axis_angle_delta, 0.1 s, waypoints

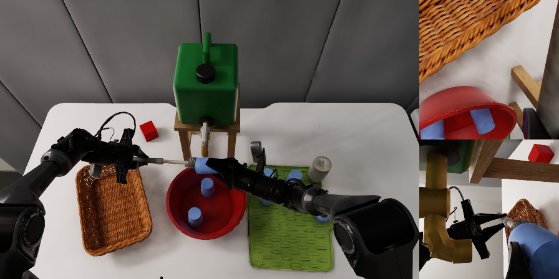R 357 0 192, 44 87 -20, -3 -21 -98, 38. L 391 201 152, 30 -44 -85, 93 -4 35, 14. Camera -6 -23 896, 54 4 -84, 5 -100 -2

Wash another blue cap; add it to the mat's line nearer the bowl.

right position: 0.0 0.0 0.0; rotation: -0.45 -0.66 -0.60 0.6; gripper: 0.0
left position: -0.1 3.1 -1.0; rotation: -0.61 0.77 -0.18 1.3; gripper: 0.0
